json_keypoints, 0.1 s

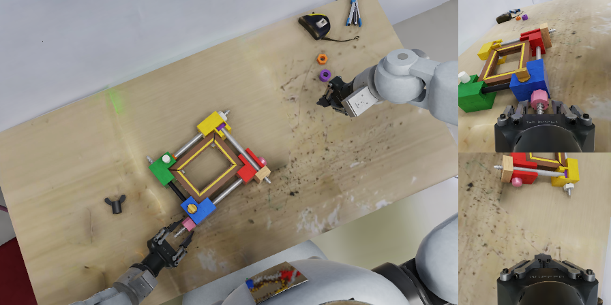R 392 -317 139, 28 27 -92, 92 19 34, 0. L 257 113 26, 38 -72 -58, -92 -28 -27, 42. Camera 145 41 1239, 20 -9 -98, -42 -91 0
{"right": {"points": [357.4, -349.5, 249.3, 382.3, -318.9, 135.5, 400.8, -315.2, 142.3]}, "left": {"points": [210.8, 199.1, 94.9, 228.3, 104.1, 17.2, 285.7, 121.2, 34.1]}}

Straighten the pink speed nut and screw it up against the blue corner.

{"left": {"points": [195.9, 192.9, 91.0, 223.8, 102.3, 11.1, 278.7, 118.3, 36.5]}}
